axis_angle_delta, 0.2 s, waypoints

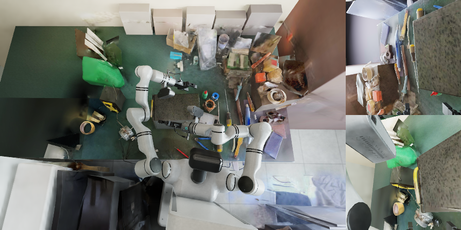R 244 210 315, 15 81 -57, 11 -58 -81, 63. L 477 105 308, 16 -74 -66, -3 66 -75, 63. Camera -19 109 1403, 28 6 -96, 17 -98 -1

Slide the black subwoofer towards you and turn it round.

done
